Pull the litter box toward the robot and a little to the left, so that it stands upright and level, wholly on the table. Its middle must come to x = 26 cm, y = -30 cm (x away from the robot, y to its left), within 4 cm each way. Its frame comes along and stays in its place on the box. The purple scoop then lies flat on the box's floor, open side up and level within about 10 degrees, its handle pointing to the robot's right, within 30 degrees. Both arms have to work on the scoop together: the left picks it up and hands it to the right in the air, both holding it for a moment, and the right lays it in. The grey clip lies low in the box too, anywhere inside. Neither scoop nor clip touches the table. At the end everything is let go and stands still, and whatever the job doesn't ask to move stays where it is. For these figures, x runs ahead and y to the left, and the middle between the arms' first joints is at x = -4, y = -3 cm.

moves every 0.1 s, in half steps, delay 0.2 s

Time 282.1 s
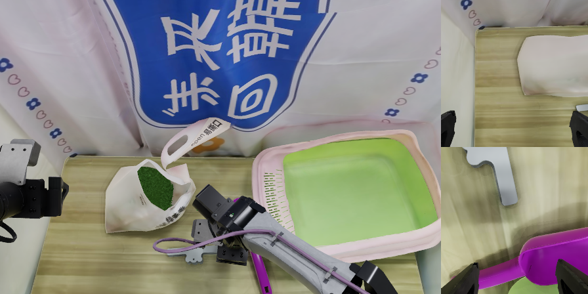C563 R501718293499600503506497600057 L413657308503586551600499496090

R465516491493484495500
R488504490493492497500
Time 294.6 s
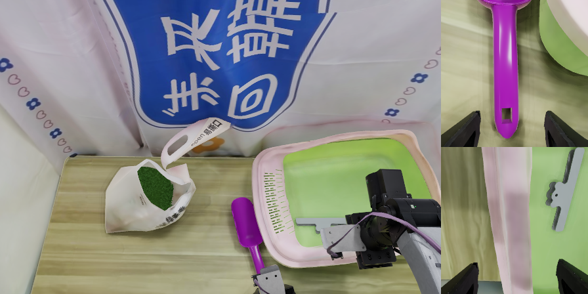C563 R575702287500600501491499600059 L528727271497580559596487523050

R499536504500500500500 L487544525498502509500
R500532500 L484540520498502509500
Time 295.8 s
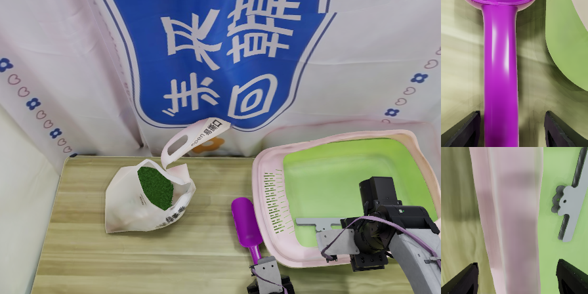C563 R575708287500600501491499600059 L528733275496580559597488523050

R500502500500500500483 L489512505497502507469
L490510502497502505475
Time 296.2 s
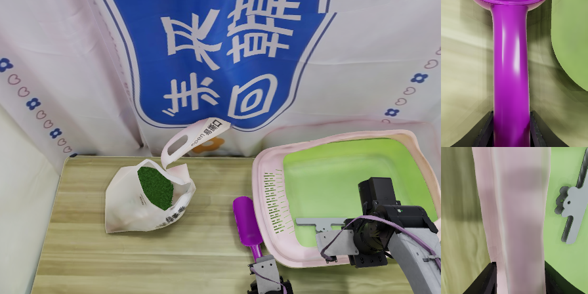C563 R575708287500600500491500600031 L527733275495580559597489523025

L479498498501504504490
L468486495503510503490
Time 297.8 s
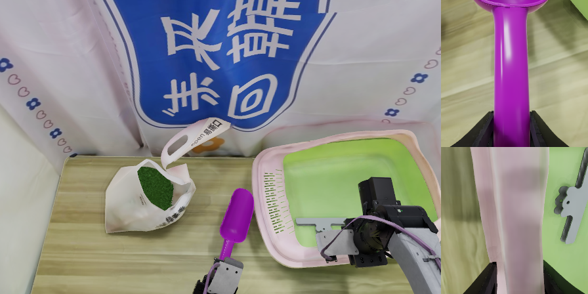C563 R575708287500600500491500600031 L497714275510574567592519465025

L507426511516516490490
L510430510516512488490
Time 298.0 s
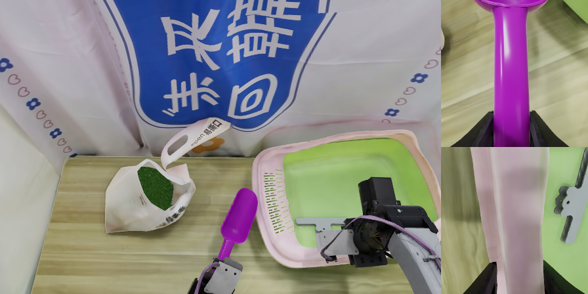C563 R575708287500600500491500600031 L495713276512573567590521461025

L508434510515510486490
L512440510513506487490
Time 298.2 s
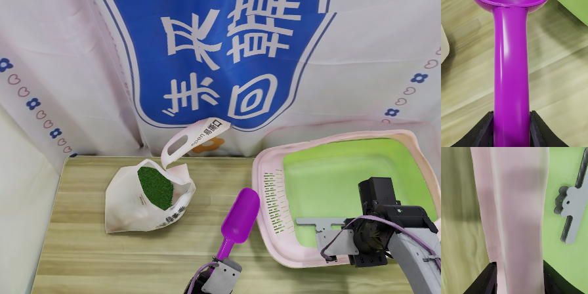C563 R575708287500600500491500600031 L495710276514573567588523457025

L512442510513504483490
L513440512512502481490
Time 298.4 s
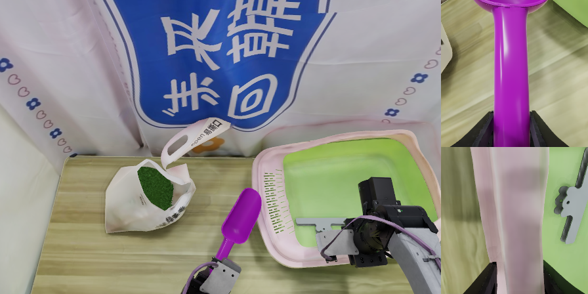C563 R575708287500600500491500600031 L494709276515572568586524455025

L510436510512500479490
L512438510511500477490
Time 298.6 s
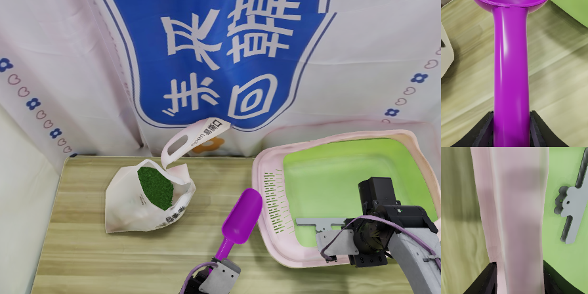C563 R575708287500600500491500600031 L493708276516572568585525454025

L514444509510498479490
L514452509510498481490
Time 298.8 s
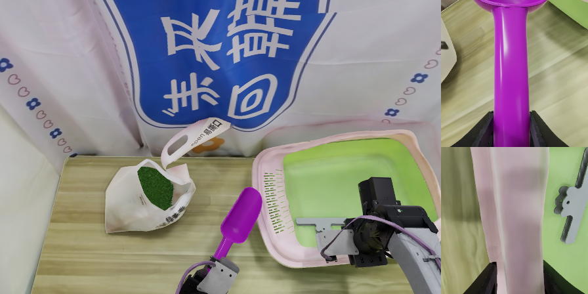C563 R575708287500600500491500600031 L493707276517571568585524454025

L516454509510498481490
L518454506510498481490
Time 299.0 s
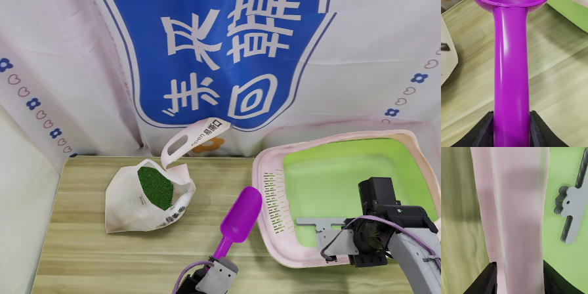C563 R575708287500600500491500600031 L493706276517571568585524454025

L518454506510496481490
L518458506508496482490
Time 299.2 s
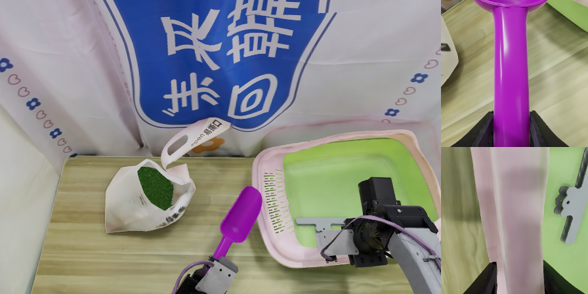C563 R575708287500600500491500600031 L493706276518571568585524454025

L515468505505498487490
L515478503504498489490
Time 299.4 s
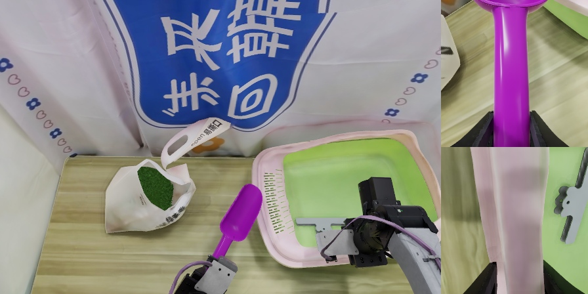C563 R575708287500600500491500600031 L493704277519569570586522455025

L513484501502498491490
L508492500
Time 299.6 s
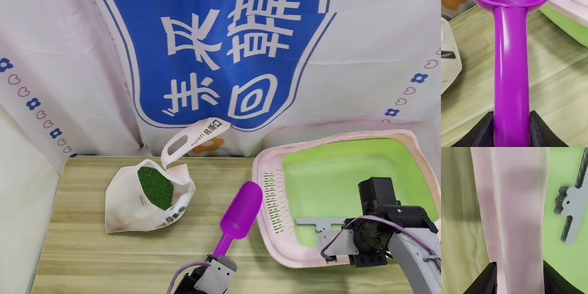C563 R575708287500600500491500600031 L494702278521567571587520455025

L504496499
hold
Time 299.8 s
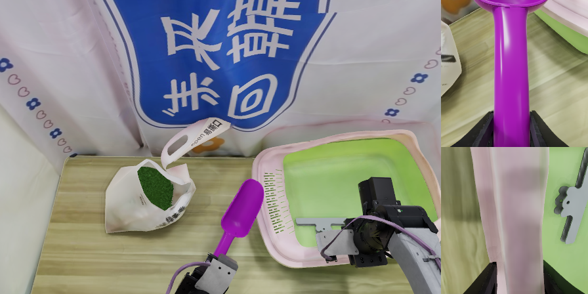C563 R575708287500600500491500600031 L495701278521566572588519456025

hold
hold
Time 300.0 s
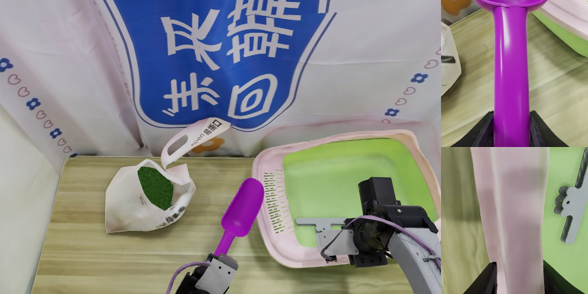C563 R575708287500600500491500600031 L495701278521566572588519456025

hold
hold
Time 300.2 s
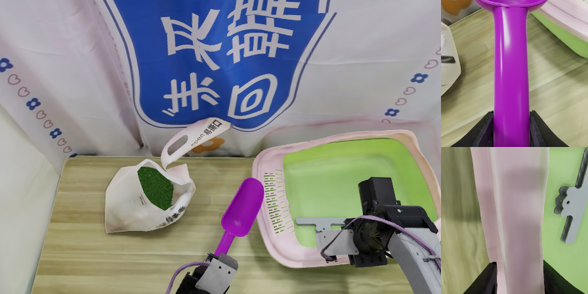C563 R575708287500600500491500600031 L495700278522566572588518457025

R482500484500510500495
R462500467498520500495
R442498449498524500495
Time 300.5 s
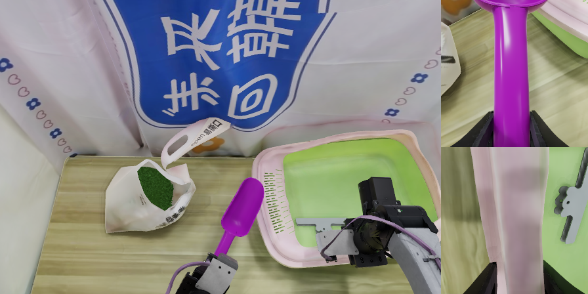C563 R575709287500600500492500600029 L495700278522566572588518457025

R429496430496526501495
R427496420494528501495
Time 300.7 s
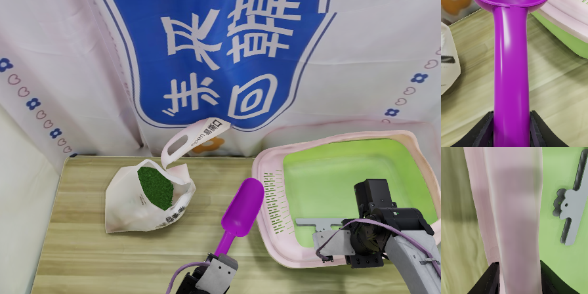C563 R571709286501600502496498600026 L495700278522566572588518456025

R427496420494530501495
R428496426496528501509
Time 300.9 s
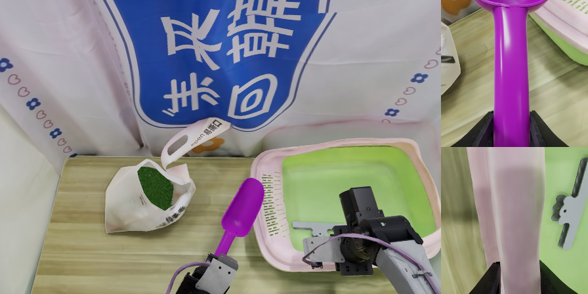C563 R565709280500600502500498600025 L495700278522566572588518456025

R428496432498526500500
R436496444498516502500
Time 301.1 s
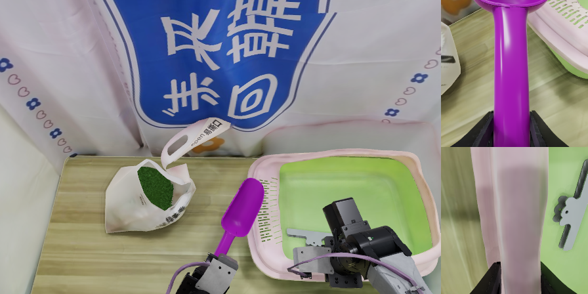C563 R559709274501600500504500600024 L495701278521566572588519456025

R448496450498508502500
R470496466498506502500
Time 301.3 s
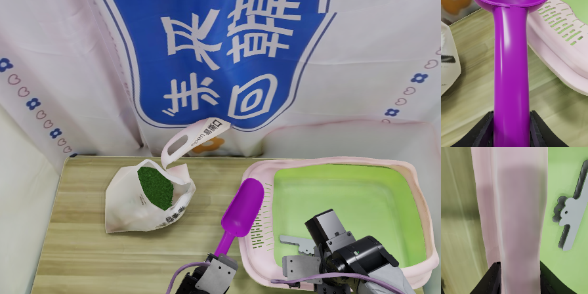C563 R553709270501600501506499600024 L495701278521566572588519456025

R483496477498506502500
R493496487499506504528
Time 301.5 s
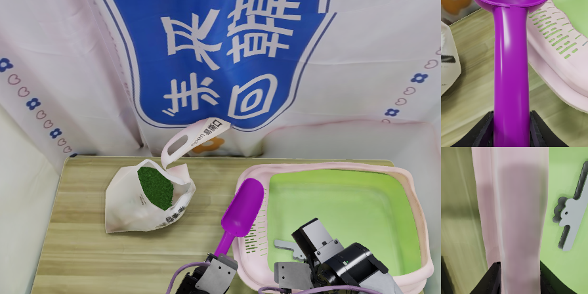C563 R550709267502600501507499600024 L495701278521566572588519456025

R496496491497504503528
R498496490498502502516
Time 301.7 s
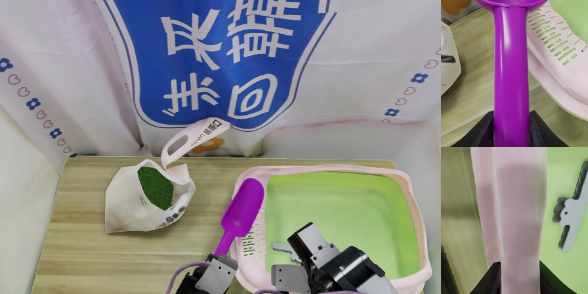C563 R549709267501600501508499600044 L495701278521566572588519456025

R498496492
R499496494
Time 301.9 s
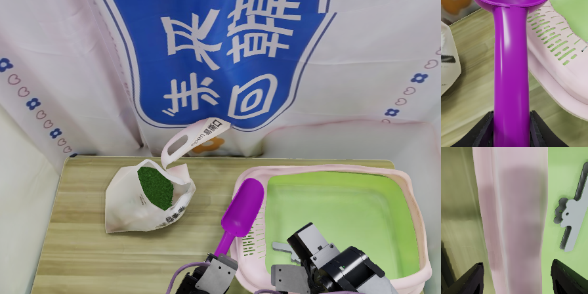C563 R549709267501600500508500600052 L495701278521566572588519456025

R499498496
R506474489496502499500
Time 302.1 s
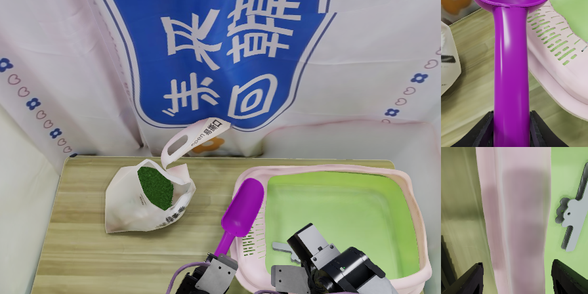C563 R549708266500600500509500600052 L495701278521566572588519456025

R512448481491502496500
R499422494494514501500
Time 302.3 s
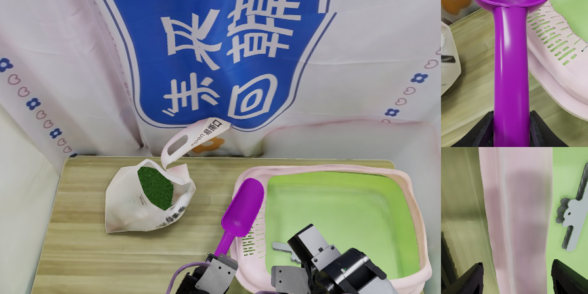C563 R549708265500600499509500600052 L495701278521566572588519456025

R484408512499526506500
R468426532501550514506
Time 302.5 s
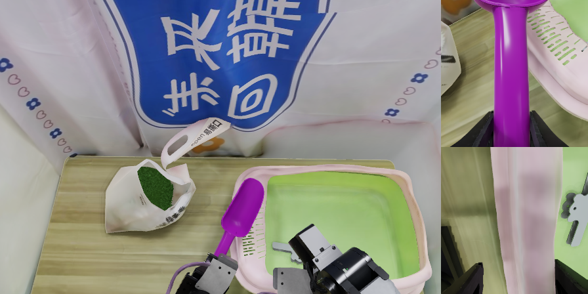C563 R550703265501600498510502599052 L495701278521566572588519456025

R458450542500572518506
R449466554497590521509
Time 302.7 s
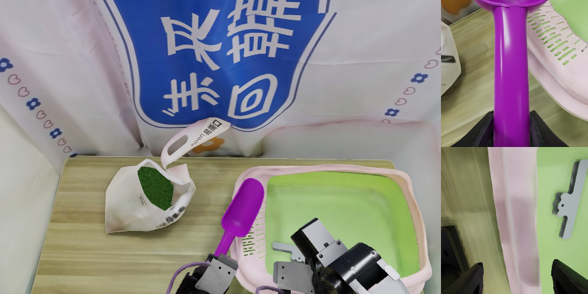C563 R547695267497600500518500598054 L495701278521566572588519456025

R441468564495604524506
R433462576498610527508
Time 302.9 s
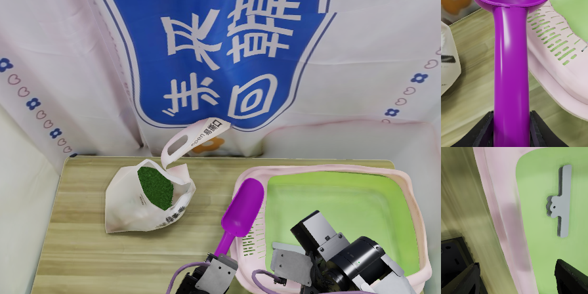C563 R544693269493600499536503593060 L495701278521566572588519456025

R432460581500614529506
R433460585503614530509
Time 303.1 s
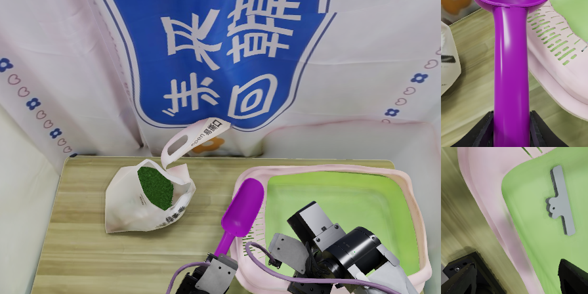C563 R538690274487599500564509577066 L495701278521566572588519456025

R433458587503614530506
R432458589505614530509
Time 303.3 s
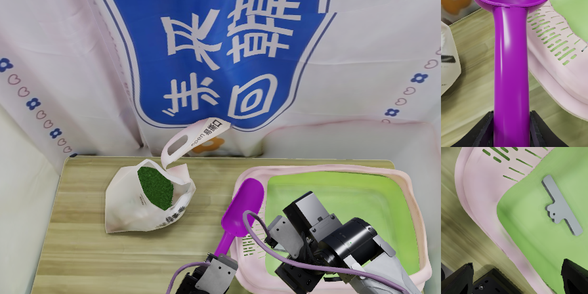C563 R534687279481598504582513556071 L495701278521566572588519456025

R432458591505616530506
R430458591505614530509
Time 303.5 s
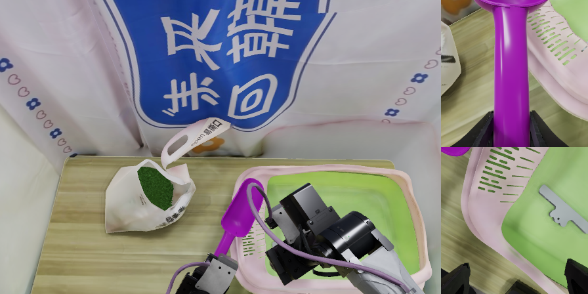C563 R530685284477597509593519532076 L495701278521566572588519456025

R434458592506614529506
R438458592508604527508
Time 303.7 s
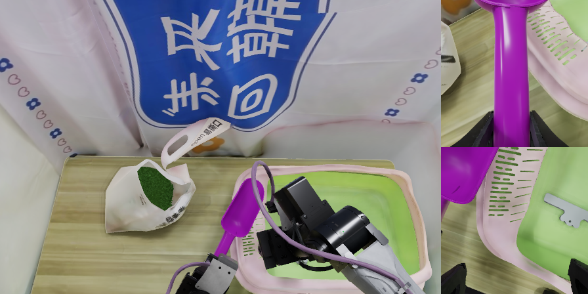C563 R526683287475596512596524513080 L495701278521566572588519456025

R444460588510596525505
R453466576510570518505
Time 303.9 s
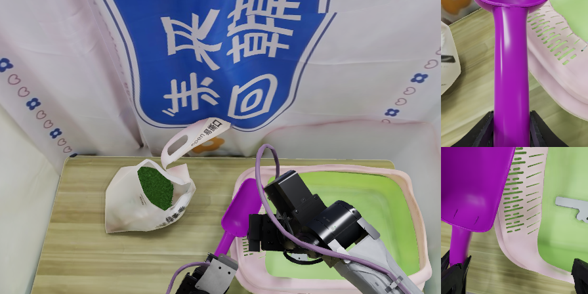C563 R521681292473595518595529488085 L495701278521566572588519456025

R462472562513548512500
R478480548511528506500
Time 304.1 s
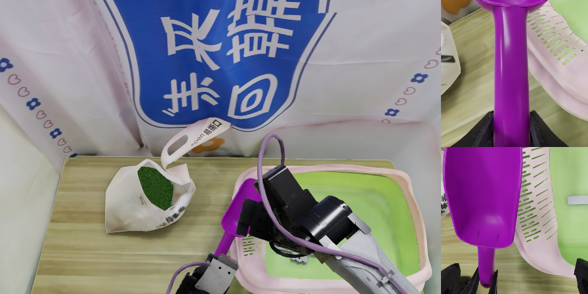C563 R517678296473594523590533470088 L495701278521566572588519456025

R486484540513518503500
R492486537513512501500
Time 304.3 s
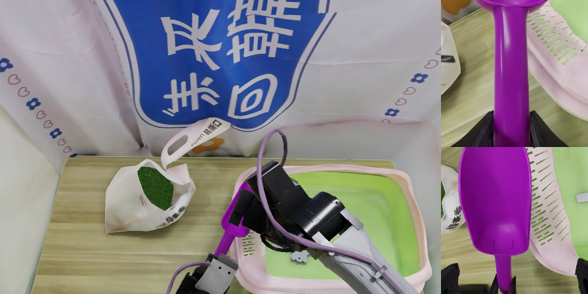C563 R515678297473593524587534463089 L495701278521566572588519456025

R493488534515508501500
R493488532515504501500
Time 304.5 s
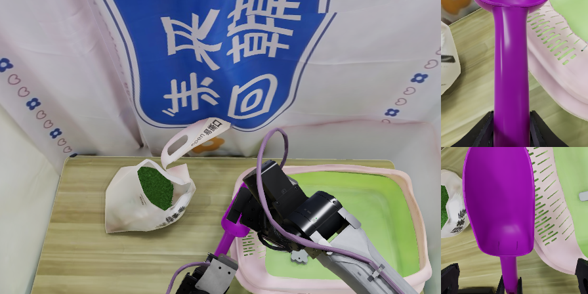C563 R515678298474593525585535461089 L495701278521566572588519456025

R493488532515504501500
R492490528512502499500
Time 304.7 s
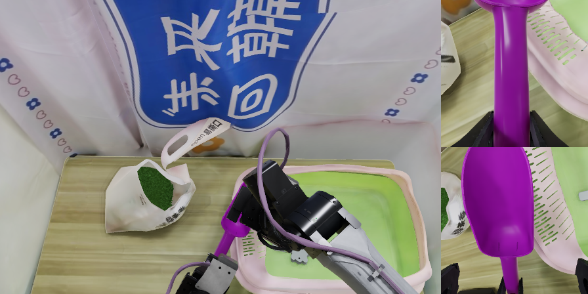C563 R515677298474593526585535460089 L495701278521566572588519456025

R495492522508502500500
R496496511
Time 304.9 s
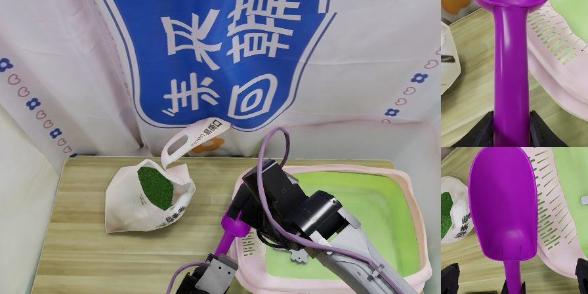C563 R515677300474592529584536461089 L495701278521566572588519456025

hold
hold
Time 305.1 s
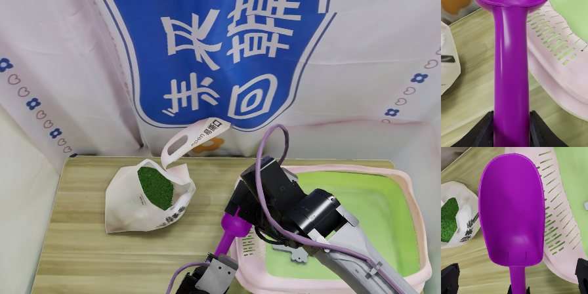C563 R514676302474591531584537461089 L495701278521566572588519456025

hold
hold
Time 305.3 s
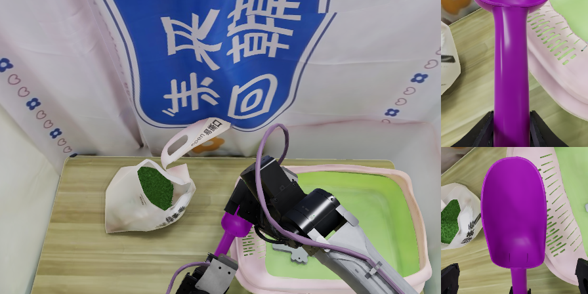C563 R514676302474591531584537461089 L495701278521566572588519456025

R489522505497502495500
R476542513493504487500
R469558519493502489500
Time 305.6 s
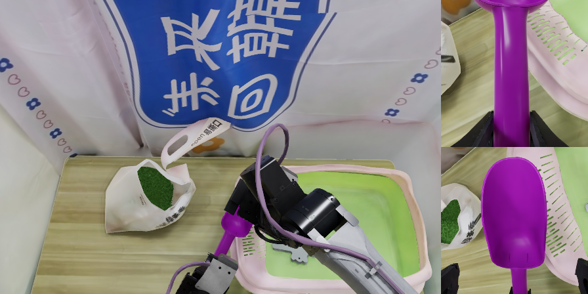C563 R514676302475591531584537461089 L495701278521566572588519456025

R472564523494502493500
R487554517
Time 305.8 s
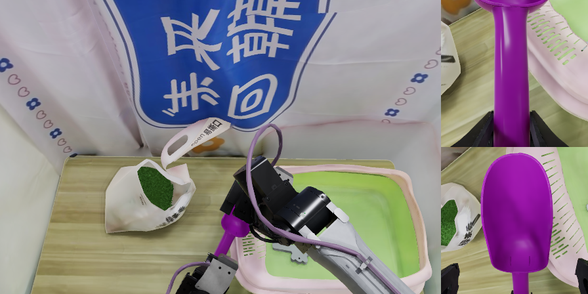C563 R511681303478593529586533460089 L495701278521566572588519456025

R496550511
R503546503497502497500
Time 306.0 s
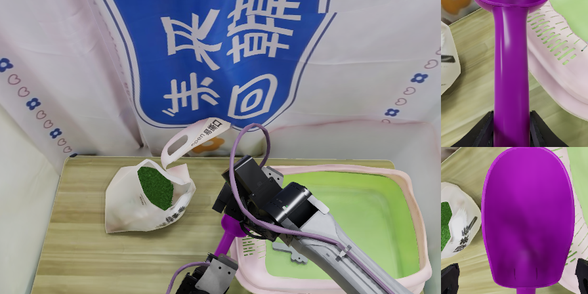C563 R509684305478593529586532460089 L495701278521566572588519456025

R504542499495502495500
R506530499495502495500
